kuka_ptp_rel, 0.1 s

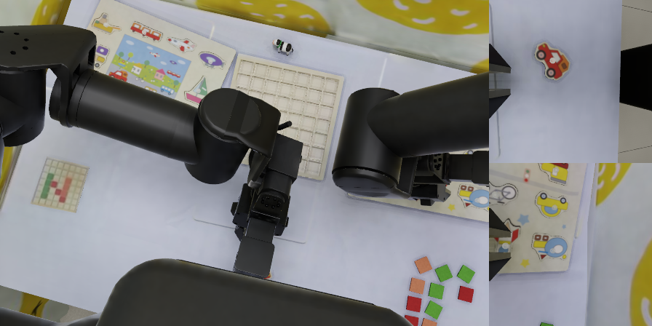R joints -100 -11 144 -108 89 -76 12, 314 -298 78, 8 -62 -78, -99 -13 0, 16. L joints -60 28 -102 -114 -13 -1 -82, 143 5 74, -44 4 -90, 1 100 4, 17. Camera 149 20 821, 15 4 -99, 26 -97 0

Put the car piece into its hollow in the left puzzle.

R: GRIP(17.2)
L: PTP_REL {A1 0.66, A2 -1.76, A3 -0.96, A4 1.38, A5 -0.12, A6 -0.12, A7 1.13}
L: GRIP(17.3)
